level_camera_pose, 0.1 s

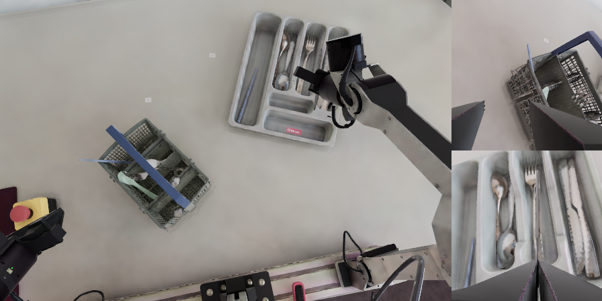R 221 618 332, 0 84 54, 92 21 -33, 2. L -320 544 22, 5 75 66, 88 -35 33, 39. Camera 762, 0 96 26, 100 0 0
R555654333500584554592521467002 L420636255505575566588465533039

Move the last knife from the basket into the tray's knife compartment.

R562660338508581558593516466000 L420636255505575566588465533040
